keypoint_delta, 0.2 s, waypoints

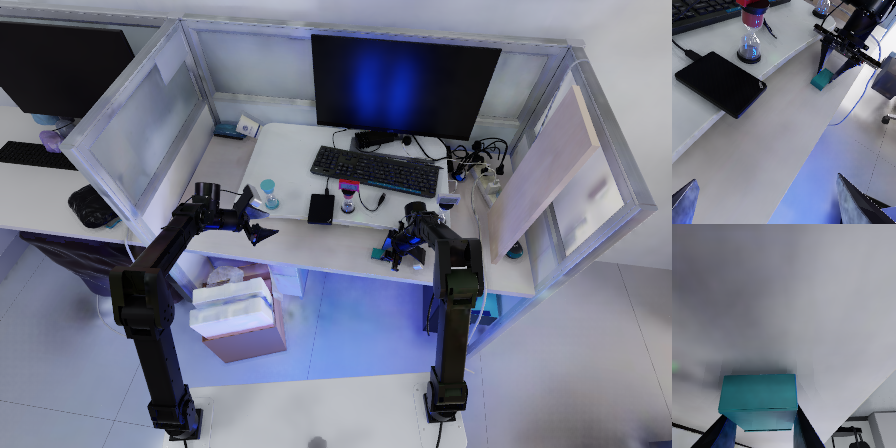R 147 974 557, -48 87 11, -24 -1 -97, 33. L -191 812 564, 82 51 28, 45 -25 -86, 82. Camera 989, 0 82 57, 100 0 0

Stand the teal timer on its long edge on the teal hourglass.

R500499500498501484504501514 L501501499504494493502500502
